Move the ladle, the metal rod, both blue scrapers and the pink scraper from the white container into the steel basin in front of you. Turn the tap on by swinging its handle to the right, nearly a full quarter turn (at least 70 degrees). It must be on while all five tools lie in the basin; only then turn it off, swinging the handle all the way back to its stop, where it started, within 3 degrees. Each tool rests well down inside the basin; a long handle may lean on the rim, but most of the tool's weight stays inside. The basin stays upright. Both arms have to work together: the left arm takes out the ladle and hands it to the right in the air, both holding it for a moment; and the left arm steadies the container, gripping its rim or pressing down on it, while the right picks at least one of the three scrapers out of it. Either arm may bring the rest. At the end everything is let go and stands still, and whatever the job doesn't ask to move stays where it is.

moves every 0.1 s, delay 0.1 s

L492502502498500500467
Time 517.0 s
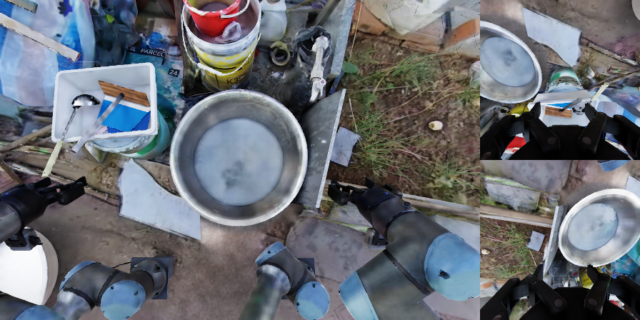C579 R570649264500588547400501499088 L383646266498587550400498500087

L485505504497500500467
L466511509492501500468
L453515512490501499482
L440519515487501499500
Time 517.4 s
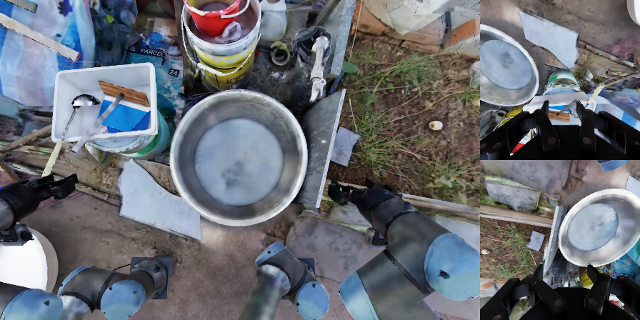C579 R570649264500588547400501499088 L375648268499590544400498500056

L439520515487501499500
L440519515486502500500
L442518515487502499500
L457514511490501499500
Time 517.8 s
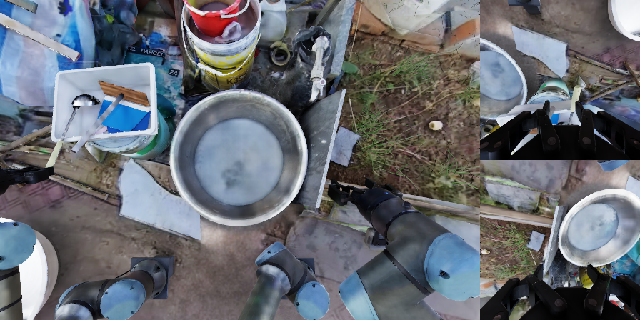C579 R570649264500588547400501499088 L353655274500596529400499502054

L469510508493501499500
L487505503497500500500
L494502502
hold
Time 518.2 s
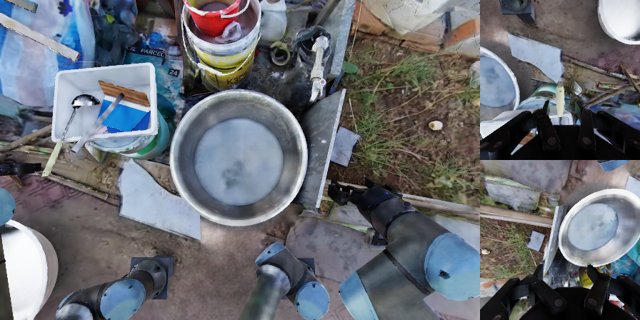C579 R570649264500588547400501499088 L343658276501598521400500503054

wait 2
L500504500
L501509500
L502521501
L503528502
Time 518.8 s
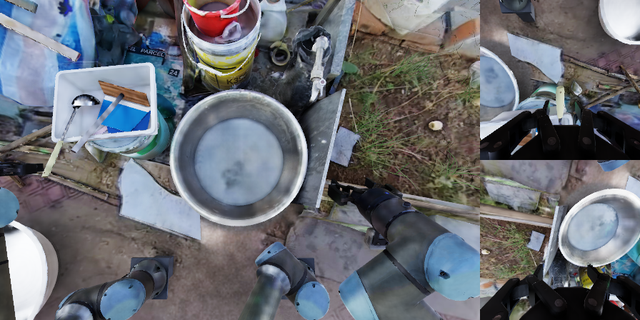C579 R570649264500588547400501499088 L343661276501598521400500503054

L502531503
L502528503
L501525504
L500524505
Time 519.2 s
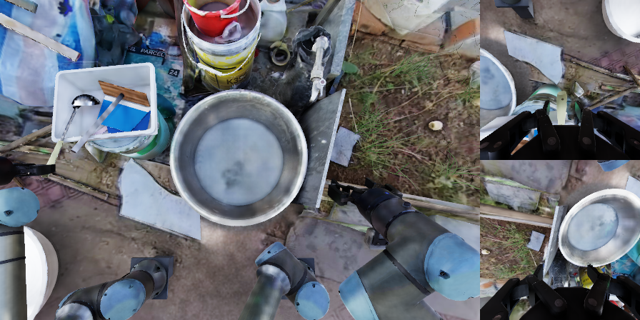C579 R570649264500588547400501499088 L344671277501598521400500503054

L500515503500499500460
L500507501500499500460
L500501500500499500460
L500500500500500500460
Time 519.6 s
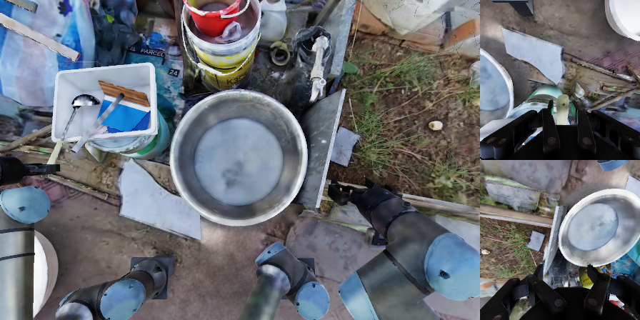C579 R570649264500588547400501499088 L344676278501598521400500502032

L500500500500500500475
L500500500500500500475
L500500500500500500475
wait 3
L500493500
L500487500501500500490
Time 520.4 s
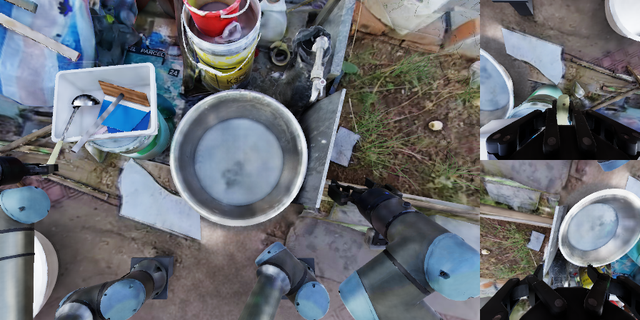C579 R570649264500588547400501499088 L344675278501598521400500502025

L500469501504500500490
L500457501506500500490
R495500502500497500468 L500446501507500500490
R490500504500494500468 L500446500507500500490
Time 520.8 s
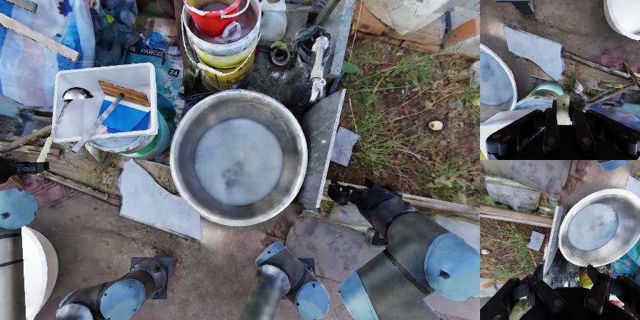C579 R570649265500588547400501499087 L344664279501597526400500502025

R477500509499487499470 L507452501506503500490
R468499512499482499486 L513459501505505500490
R460499514498478498500 L533474504504512500490
R460498514498477498500 L547484506503517499490
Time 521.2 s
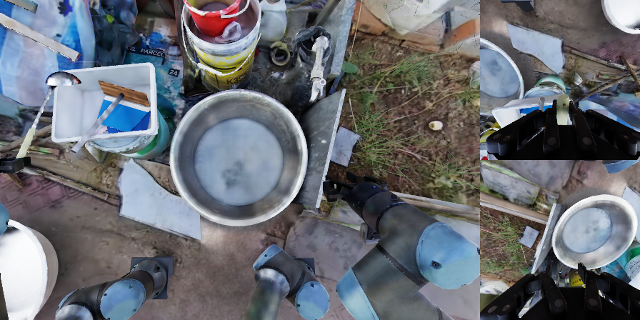C579 R561649268493589546402501482056 L348648279502595532400500507025

R459498515498477498500 L564499508502523499490
R460499515498477499500 L569507509501525499490
R459499515499477499500 L574511509501526500490
R459499515499477498500 L574511509500526500490
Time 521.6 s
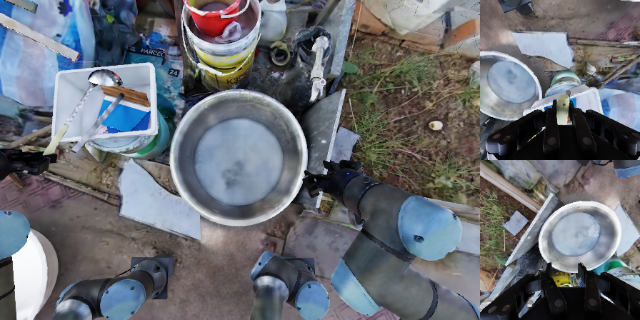C579 R546649273482590540411503455056 L370647282512594533406500534025

R458499515499477498500 L574511509500526499490
R459499515498477498500 L574511509500526499490
R459499515498477499500 L574512509501526499490
R459498515498476499500 L574512509501526500490
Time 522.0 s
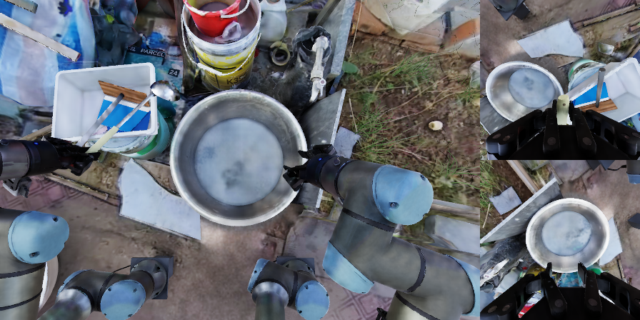C579 R531648279474591532428503431056 L397651285523594527422501563025

R459499515498476498500 L574512509501527499490
R459499514498477498500 L574512509500527500490
R459499514499477498500 L574511509500527499490
R459499514499477499500 L573511509500526500490
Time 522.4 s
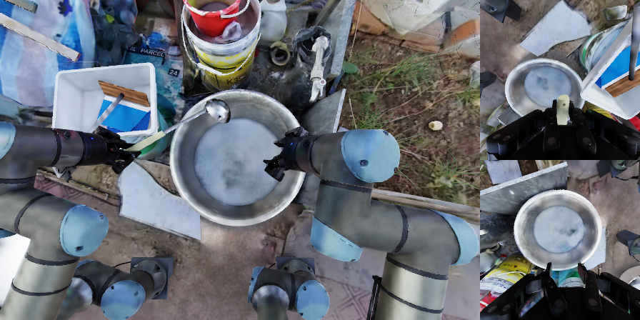C579 R516648284468593520451502413056 L424655288531593519447501585024

R459499515498477499500 L573511509501526499490
R459499515498477498500 L574511509501526499490
R461499514498477498500 L572511509500526499490
R462499513499478498500 L570510509500525500490
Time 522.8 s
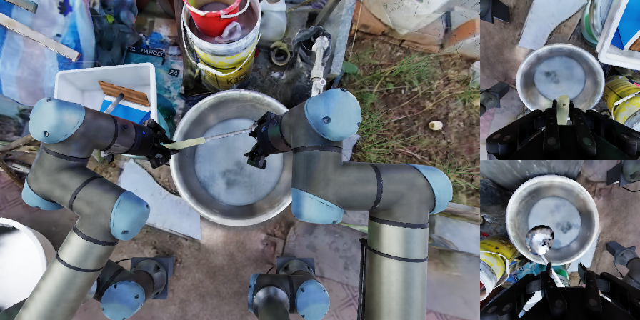C579 R502648289465593508479501402056 L451659291536593508478500598024

R472499510499484499500 L552508506500518500490
R480499508499489500500 L536506504500513500490
R492500503499495500500 L515503502500505500490
R496500502 L507501501
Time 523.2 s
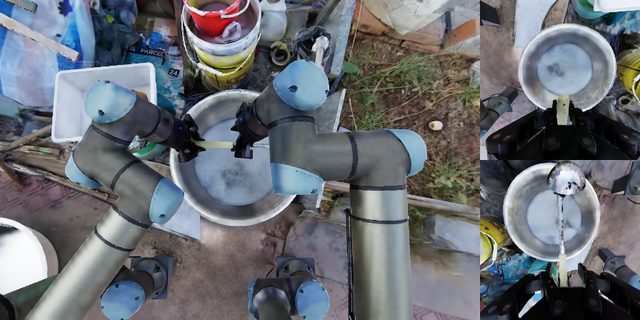C579 R492648293466594500498500400056 L468662293537593500500500600024

hold
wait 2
R498504500
R497509500
R494521501501499500500
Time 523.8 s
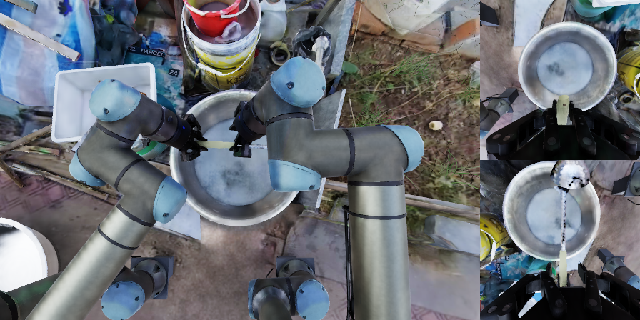C579 R491649293466594500499499400056 L469662293537593500500500600024

R492528501
R490531500
R490527500
R491524500
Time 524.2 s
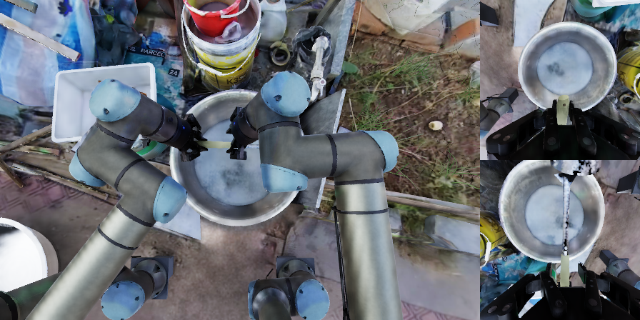C579 R488658294466594500500500400056 L469662293537593500500500600024

R492523500
R495515499499499500460
R498507500500499500460
R500500500500500500460
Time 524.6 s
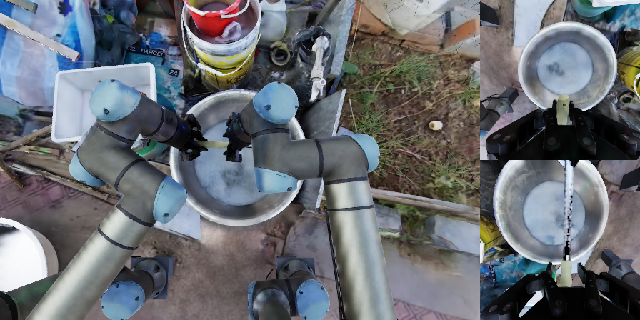C579 R486665294466594500500500400046 L469662293537593500500500600024

R500500500500500500462
R500499500500500500477
R500499500500500500478
R500499500500500500478
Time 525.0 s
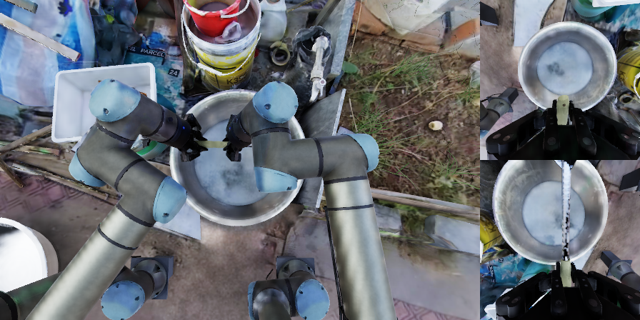C579 R486665293466594499500500400022 L469662293537593500500500600025

R500499500500500500478
R500499500
R499500501
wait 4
L500500500500500500530
L500499500500500500530
L500499500500500499530
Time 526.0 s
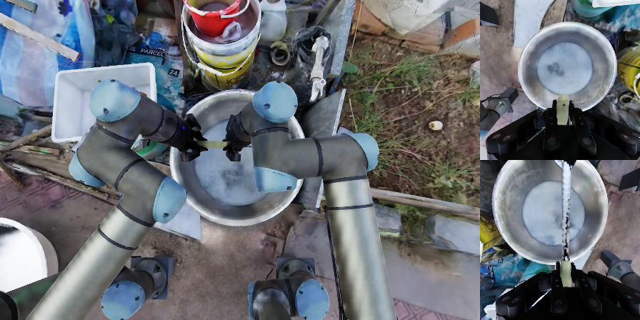C579 R486665294466594499501500400022 L469662293537593500500500600028

L500499500500500499523
L497493501500500500511
L492488501
L482475502
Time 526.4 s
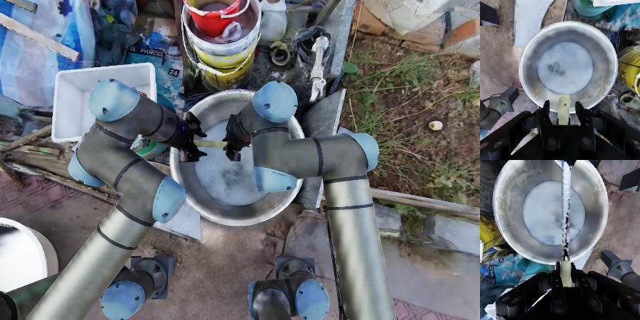C579 R486665294466594500501500400022 L469661293537593499501501600054

L475467501
R499507502500504500490 L466465504500497500500
R498515505500507499490 L463471506499494501500
R494535511498517498490 L455486512498487503500
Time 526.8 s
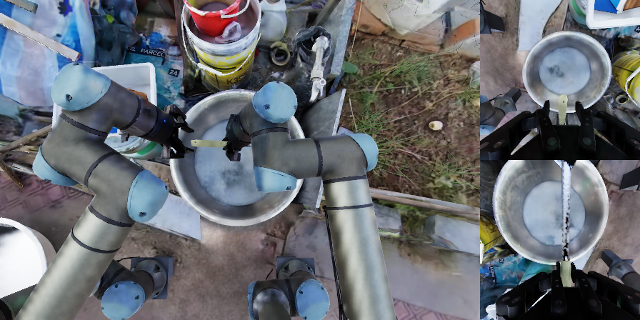C579 R486666294466594500498500400022 L459651293537593499499501600054

R491548516497523497490 L451496516497482504500
R489560519496529496490 L446507520496477506500
R489562521497529496490 L445510521496477506500
R489564521497530496490 L445513522496476506500
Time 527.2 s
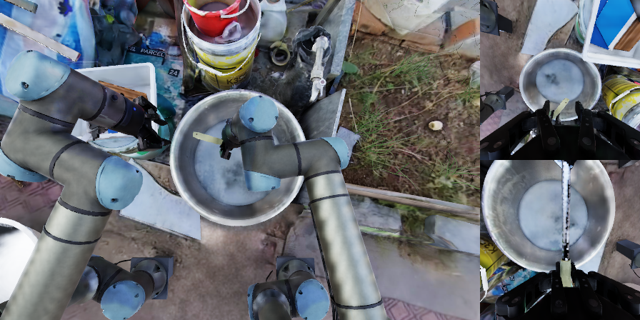C579 R482684300471595507469497405022 L442650299531595503477504597054

R489564521497531496490 L445513522496476506500
R489563520497531496490 L445513522495476506500
R490563520497531496490 L444513522495476506500
R490564520497530496490 L444513521496476506500
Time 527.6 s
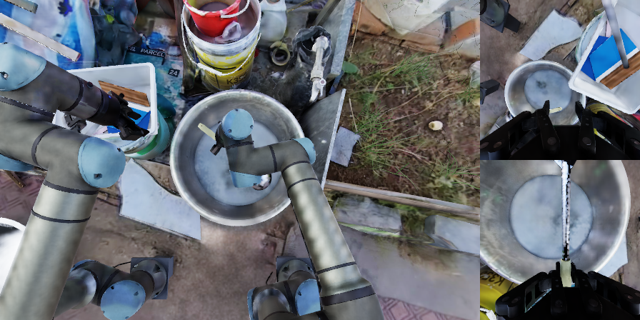C579 R478706308479597513435496424022 L422655307522597506449507585054

R490564521496530496490 L445513521496476506500
R489564521496530496490 L445512521496476506500
R489562522497531497490 L444512522495476506500
R489563518498529497490 L444513521495476506500
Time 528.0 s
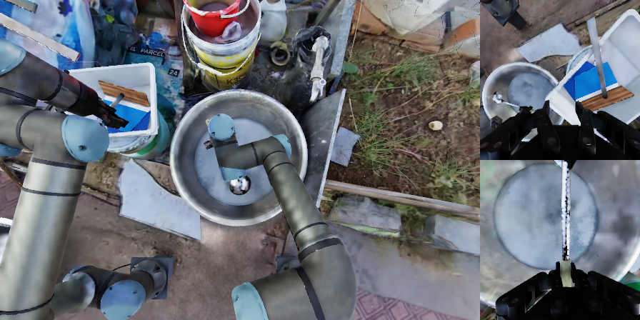C579 R474730316490598515411497454022 L402659315513599506425506566054

R489563516498527497490 L444513522495476506500
R489561511498521498490 L446513520496476506500
R489559508499518498490 L448512520496477506500
R490558503500513499490 L461509514497483505500
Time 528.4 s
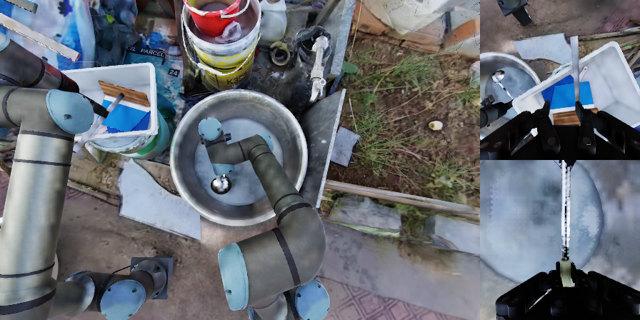C579 R470752321497599514401500485022 L382664322504600502409503540054

R489558501500512499490 L472506511498488503500
R492550500500508500490 L488503505499495501500
R494542500500507500490 L494501503
R498531501500503500490
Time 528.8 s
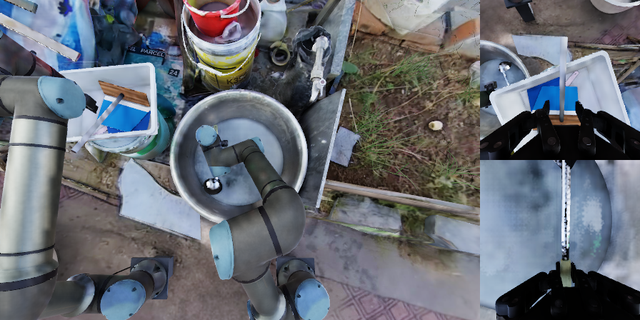C579 R467772321500599514400500499022 L374666326500600500404500528054

R499525500
R500514499
R501507499
R501502499
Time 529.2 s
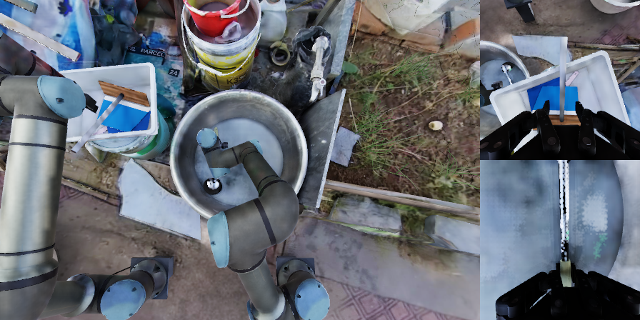C579 R466780322500599515400500501022 L374666326501600500404501528054

hold
hold
hold
R500500499500500500523 L499504500
R500500499500500500523 L499509500
